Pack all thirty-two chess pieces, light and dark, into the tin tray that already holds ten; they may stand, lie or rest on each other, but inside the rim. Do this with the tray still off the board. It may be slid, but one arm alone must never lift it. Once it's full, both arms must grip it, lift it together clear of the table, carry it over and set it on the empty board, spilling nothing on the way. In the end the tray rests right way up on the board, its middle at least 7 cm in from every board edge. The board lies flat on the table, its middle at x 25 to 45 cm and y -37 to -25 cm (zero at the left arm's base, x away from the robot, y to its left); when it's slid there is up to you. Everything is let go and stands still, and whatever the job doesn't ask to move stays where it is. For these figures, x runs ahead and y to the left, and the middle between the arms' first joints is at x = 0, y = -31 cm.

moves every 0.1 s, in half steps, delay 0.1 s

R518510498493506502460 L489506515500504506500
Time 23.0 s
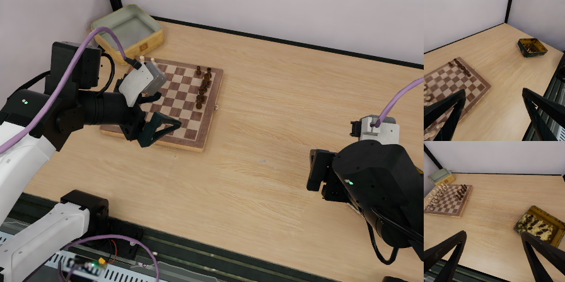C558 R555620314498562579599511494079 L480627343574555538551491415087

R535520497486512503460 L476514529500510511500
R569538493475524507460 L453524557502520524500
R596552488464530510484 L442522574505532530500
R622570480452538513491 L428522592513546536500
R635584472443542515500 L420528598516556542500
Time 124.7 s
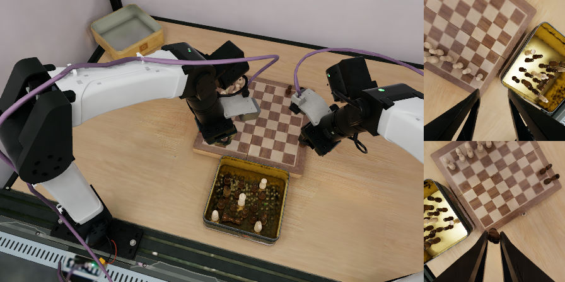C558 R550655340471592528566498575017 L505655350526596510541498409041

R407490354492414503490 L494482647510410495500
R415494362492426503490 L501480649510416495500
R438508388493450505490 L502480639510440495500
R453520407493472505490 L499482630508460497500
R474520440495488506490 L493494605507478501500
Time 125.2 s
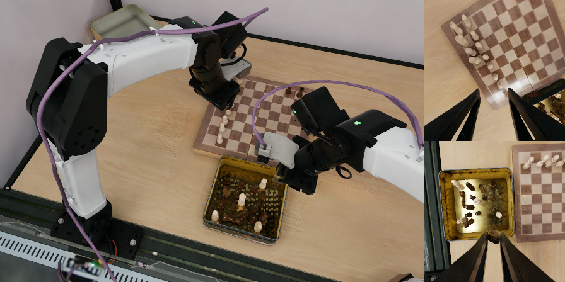C558 R535659316465593510528500596017 L508655377522595522576497435041

R482516470499496507490 L492500585506488503500
R487500491502502510490 L492506553504494504500
R487490496502502510490 L490508534504496504500
R489482498502502510490 L488498522504498504500
R488480495500502508490 L489492520507498504500
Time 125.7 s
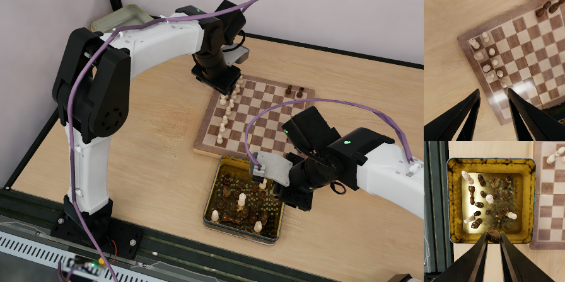C558 R534662314465593510527500596017 L508658384521595522578497438041

R491482492499502507490 L489488520509498503500
R491482492499502507490 L489488520509498503500
R491482492499502507490 L489488520509498503500
R491482492499502507490 L489488520509498503500
R491482492499502507490 L489488520507498501500
R491482492499502507490 L489488520507498501500
R491484492499500507490 L489488520507498501500
R493488493497500506490 L489488520509498503500
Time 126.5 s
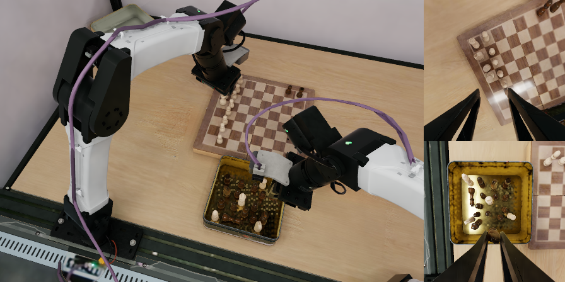C558 R534660314463592511528500596017 L508658384521595522578497438041

R495494493 L489488520509498503500
R497496494 L491488519507498501500
R497496494 L494488516507498501500
R498498496 L494488516507498501500
R498496496 L496488516507498501500
R498498496 L495488514507498501500
R498496496 L495488514507498501500
R498496496 L494488516507498501500
R498496496 L495488514507498501500
R498498496 L496488516507498501500
R498496496 L496488516507498501500
R498498496 L495488514507498501500
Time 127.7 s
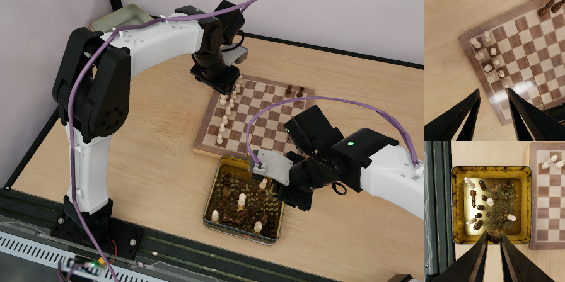C558 R533660314462592510528501596017 L508658384521595522578498438041

R498498496 L495488514507498501500
R500498497 L495488514507498501500
R500498497 L495488514507498501500
R500498497 L495488514507498501500
R498498496 L495488514
R500498497 L496488513
R500498497 L499490510
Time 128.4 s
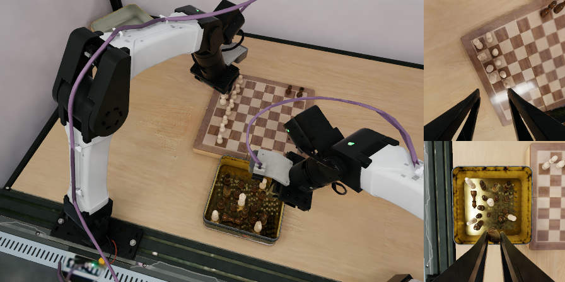C558 R533660313462592510528501596017 L507658386519595524579499439041

L500492506
L502494504
L500494503
L500494503
R500514500 L503508506
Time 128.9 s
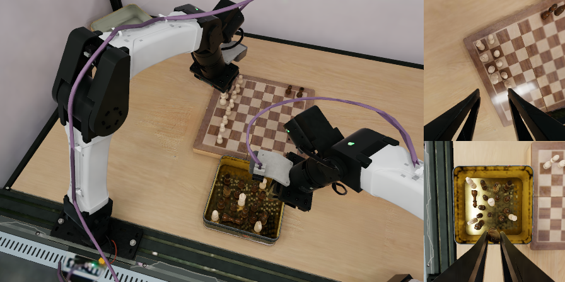C558 R533660313462592509528502596017 L507658386519595525579500439041

R502532504 L505522510
R502548504 L505536513
R503564506 L503550511
R502566504 L500558506
R500560508 L497560500496500504500
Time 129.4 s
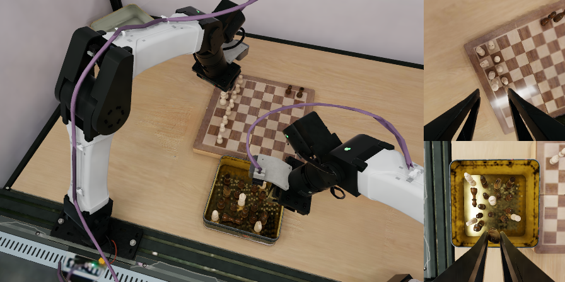C558 R533666312462592508528503596017 L509661389521594527579500439041

R497546509 L496552499496500504500
R499536510 L494542497
R499528507 L494534495
R502524504 L493528493
R501522501 L493526490494500503500
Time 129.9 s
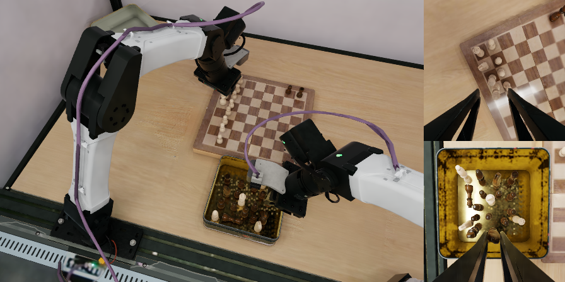C558 R533669313461592510527501596017 L509664390521594528579500439041

R504522501 L491526489493500505500
R504522498 L491526489493500505500
R506522500 L490526488493500505500
R506522497 L490524488494500503500
R507522498 L491522489494500503500
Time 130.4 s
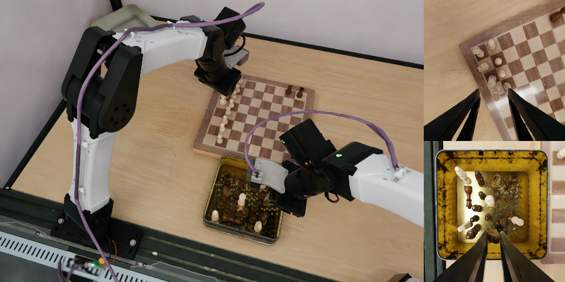C558 R533669314461591510527501596017 L510665390521594527579500439041

R504522498 L491522489494500503500
R504522498 L491522489494500503500
R506522497 L491522489494500503500
R504522498 L491522489494500503500
R506522497 L490522488493500505500
R506522497 L490522488493500505500
R506522500 L491520489494500503500
R506522500 L491518489494500503500
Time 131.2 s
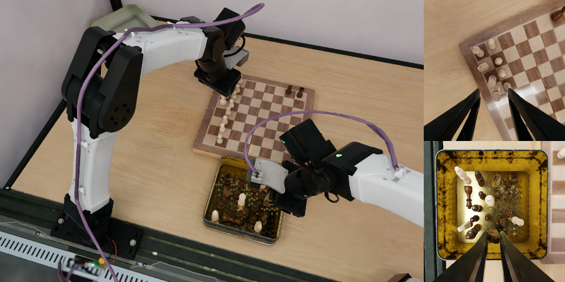C558 R533669314461591510527501596017 L509665390521594527579500439041

R506522500 L491518489494500503500
R504522498 L493516490
R504522498 L493516490
R506518497 L493516490
R504514498 L494514492
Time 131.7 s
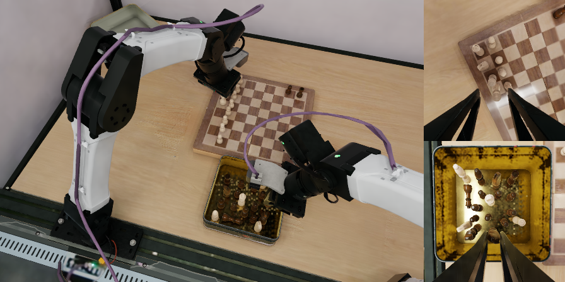C558 R533670313461592509527502596017 L509666389520594526579500439041

R504512498 L497508494
R504512498 L499504499
R503512500
R504512498
R504512498500498500514 L499502499499500501460
R504512498500498500510 L499502499499500501460
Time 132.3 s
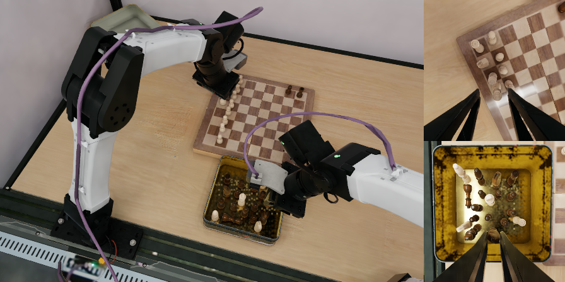C558 R533670313461592509527502596017 L508667389520595526579500439025

R504512498500498500509 L500502497499500501475
R503510500 L500502497499500501487
R503510500 L500502497499500501487
R503510500 L500502497499500501487
R504508501
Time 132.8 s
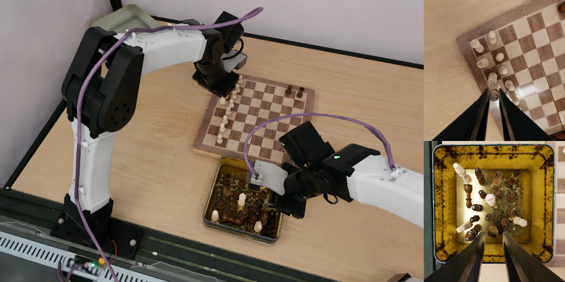C558 R533671313461591509527502596027 L508667389520595526579500439014

R503492500 L498480496
R503474500 L497456494
R507442504 L493420478
R509408511 L493384463
R529398546503510500500 L490388417504520498490
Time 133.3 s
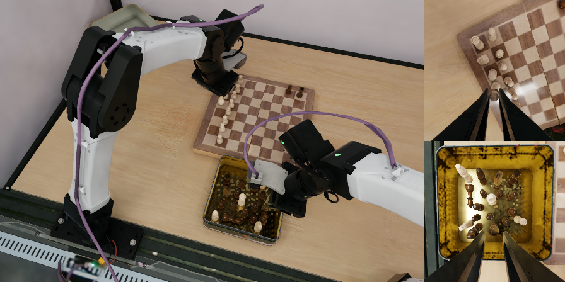C558 R532664315460591510528502596027 L506663386517596522579500439014

R554406569503520500500 L487396373506536497490
R580444590501544499500 L485420336506560497490
R589478599499560499500 L485450319503576500490
R588500606497574500500 L490472322499586501490
R585504617499584501500 L495484323496590502490
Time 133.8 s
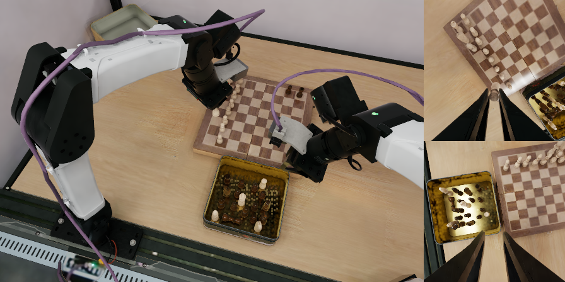C558 R546655333464590522555502583027 L502652358523596517553502415014

R579496639509590503500 L507486321497592500490
R575488651513594504500 L516486318497594500490
R564490660514596502500 L521486318496594499490
R559490666514598502500 L523486319494592500490
R552492668514592502500 L518492334494580500490
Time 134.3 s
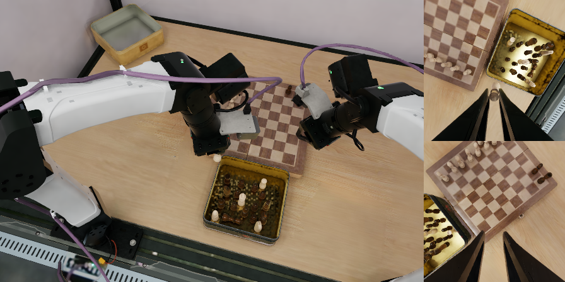C558 R556656355477590538587502549027 L506651329526597503503502400013

R552494668514588502500 L513496345494570500490
R551494657513566501500 L504512378494546500490
R549496644510544498500 L502524407496524499490
R544504614508526497500 L499528442496510496490
R536512588504516496500 L506520470497500492490
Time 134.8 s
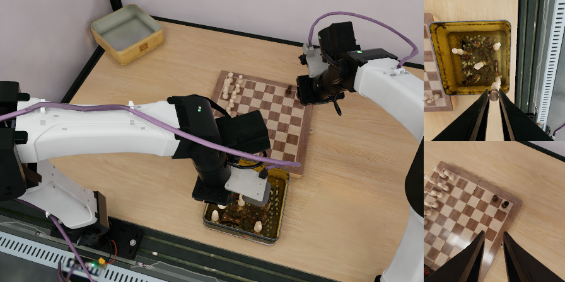C558 R561657386489587549598503518027 L507658306520598493471499404013

R529520551500512494500 L511502488498496490490
R521520533500508494500 L512490492500496489490
R519512518500508494500 L511486494498498490490
R519502512503508494500 L505486494498498490490
R519496512503508494500 L504486493498498493490
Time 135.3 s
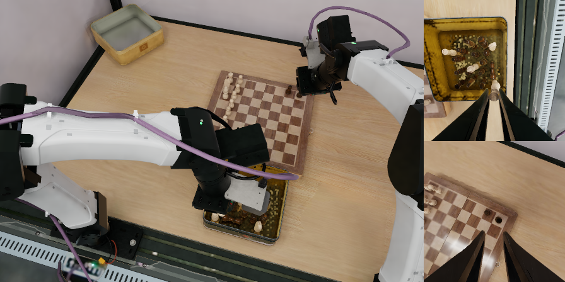C558 R562661390489587548599503517027 L508659306522597493472499404013

R519494512503508494500 L503488491498498493490
R519494512503508494500 L503486491498498493490
R519494512503508494500 L504486493498498493490
R517496511503508494500 L504486493498498493490
R519498509503508494500 L503486491498498493490
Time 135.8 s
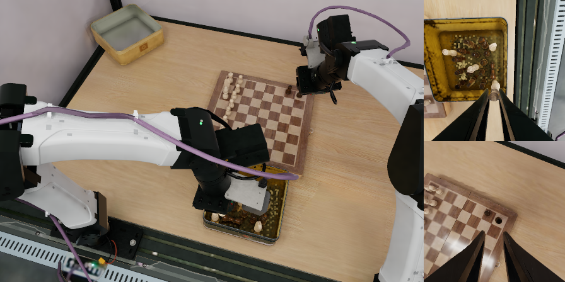C558 R562660390490587548599503516027 L508659306522597493472499404013

R517498508501506496500 L503486491498498493490
R514500508501506496500 L501486493498498493490
R514500508501506496500 L503486494498498493490
R513500507501506496500 L503486494498500493490
R513500507501506496500 L503486491498500493490
R513498507501506496500 L503486491498500493490
R513498507501504496500 L503486491498500493490
R513498507 L503486491498500493490
R510500507 L503486491498500493490
R510500507 L503486491498500493490
R510500507 L503486491498500493490
R512498505 L503486491498500493490
R512498505 L501488493498500493490
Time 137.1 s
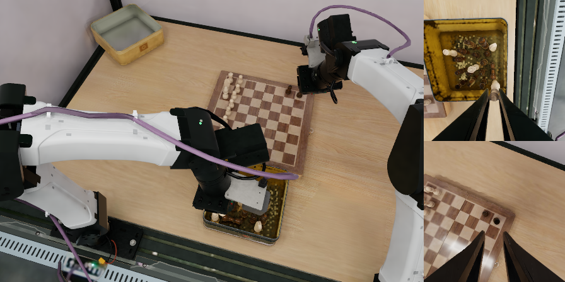C558 R563660391491587549599502515027 L508658306523597493472500404013

R512500505 L501492493
R509500505 L501498493
R509500505 L503500494
R509500505 L503502494
R510498504 L501502493
R510498504 L503502494
R509498503 L500502494
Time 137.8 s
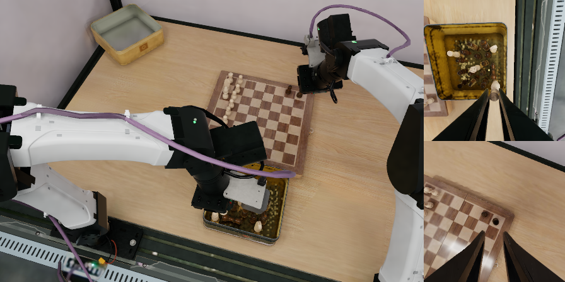C558 R563660391492587549599501515027 L508657306525597494472501404013

R506500503 L501502493
R506500503 L501502493
R506500503 L503500494
R506500503 L503500494
R505514507 L500516494
R505530513 L500530494497498500490
R503542517 L500542494
R502548521 L504544496
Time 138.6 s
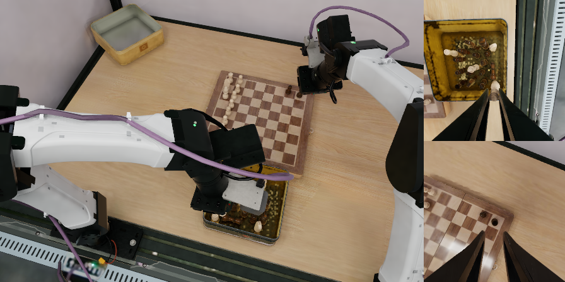C558 R564664392493588547599501514027 L507661306524597493473500404013

R502540524 L510538495
R501534523507502501500 L511534497
R501526520507502501500 L511528497
R502522515506502500500 L510524495
R503518508 L507518495
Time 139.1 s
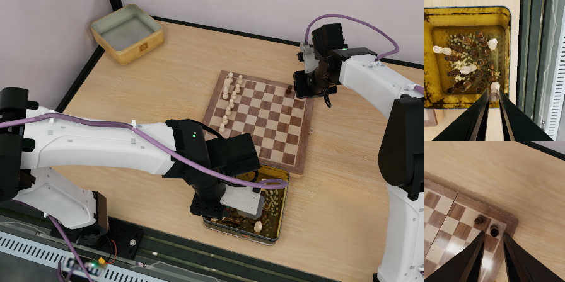C558 R563669395493587548599500514027 L507666306526596494473501404013

R503516506 L505514494
R503512503 L504512496
R503508503 L501512496
R503508503 L501512496
R503508503 L500512494497502506490
